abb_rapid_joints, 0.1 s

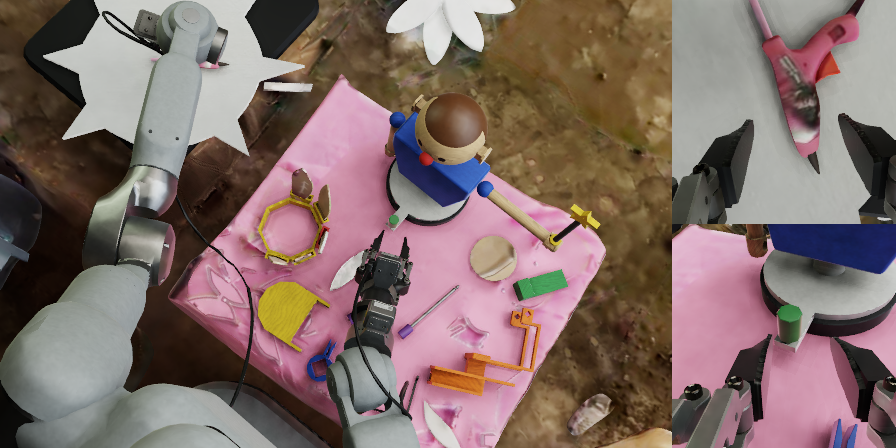R joints -59 76 -26 88 25 -13 31, 452 110 62, 79 34 -51, 40 -92 0, 41. L joints 33 -67 -52 -49 -81 8 -64, 500 643 22, 17 33 -93, 92 29 27, 54. Camera 158 -1 1275, 20 16 -97, 64 -77 0
T_ROB_R: MoveAbsJ [-58.6,76.3,-26.2,88.3,25.3,-13.3,30.8], vmax, fine, tool0;
T_ROB_R: g_MoveTo 40.5;
T_ROB_L: MoveAbsJ [32.9,-66.6,-52.2,-48.6,-81.1,7.7,-63.8], vmax, fine, tool0;
T_ROB_L: g_MoveTo 54.0;

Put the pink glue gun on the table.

T_ROB_R: MoveAbsJ [-56.9,76.4,-28.3,87.2,26.5,-12.3,32.1], vmax, fine, tool0;
T_ROB_R: g_MoveTo 39.8;
T_ROB_L: g_MoveTo 54.8;
